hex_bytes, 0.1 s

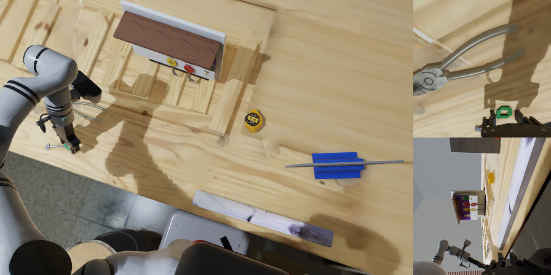R 50 768 -112, -47 6 88, 3 100 -5, 17. L -406 777 158, -29 90 -33, 75 -1 -67, 42. Camera 794, 0 97 22, 100 0 0

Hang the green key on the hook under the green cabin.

800800800800800800B8C800800800800800800595
